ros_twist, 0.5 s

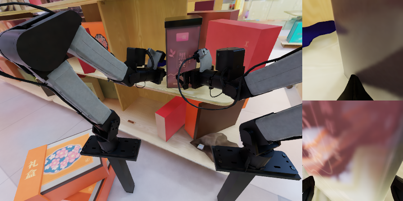R 277 -46 60, 75 63 -21, 63 -77 -4, 98. L 326 58 40, 76 -56 -33, -59 -81 0, 0. Camera -256 -3 319, 78 19 -59, 17 -98 -9

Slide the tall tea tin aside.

right_twist: {linear: {x: -0.011, y: -0.032, z: 0.001}, angular: {x: 0.00, y: 0.01, z: -0.01}}
right_gripper: {position: 0.098}
left_twist: {linear: {x: -0.007, y: -0.034, z: 0.000}, angular: {x: 0.00, y: 0.00, z: -0.01}}
left_gripper: {position: 0.000}
